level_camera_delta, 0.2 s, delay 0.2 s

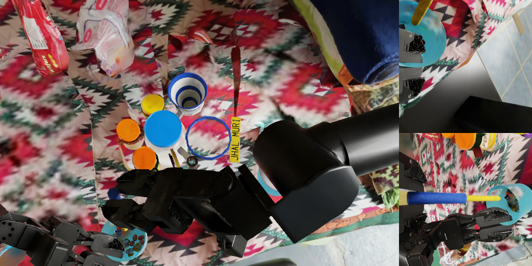R -141 608 112, -76 63 15, -36 -22 -91, 19. L -178 797 18, 68 70 -21, -37 8 -93, 7. Camera 865, 0 94 35, 100 0 0

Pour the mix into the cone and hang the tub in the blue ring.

R498520498499501501481 L500500500500500500493
